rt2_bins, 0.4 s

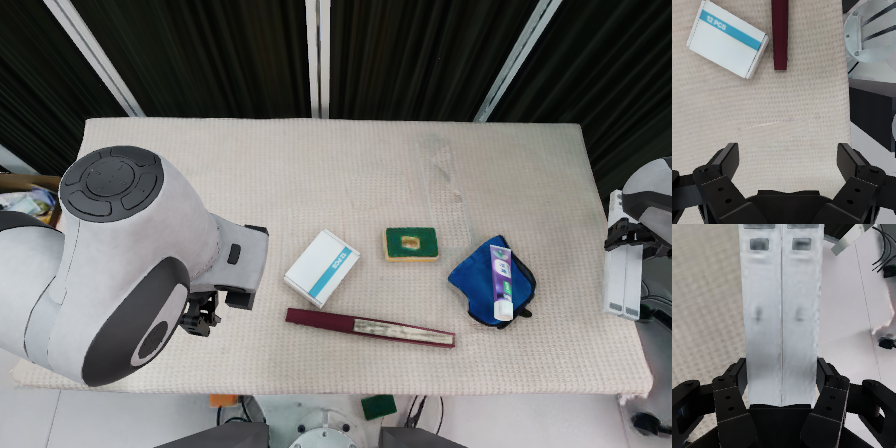R 453 -580 85, 0 0 -100, -28 -96 0, 57. L 312 159 254, 0 0 -100, -99 13 0, 85. Camera 180 2 848, 37 -1 -93, 3 -100 2

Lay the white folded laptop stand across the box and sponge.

0 128 128 128 128 128 128 204 128 128 128 128 128 128 0
